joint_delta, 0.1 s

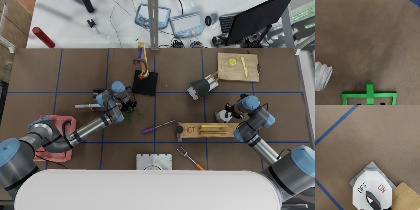R joints 56 -100 120 -81 126 86, 387 -527 179, -1 1 -100, -67 -74 0, 30. L joints -40 -125 -80 -102 -137 -87, 445 175 42, -30 -16 -94, 46 -89 0, 31. Camera 146 -32 1460, 23 0 -97, -1 -100 0

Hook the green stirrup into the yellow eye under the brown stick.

R500500500500500500501 L502499505496501498497
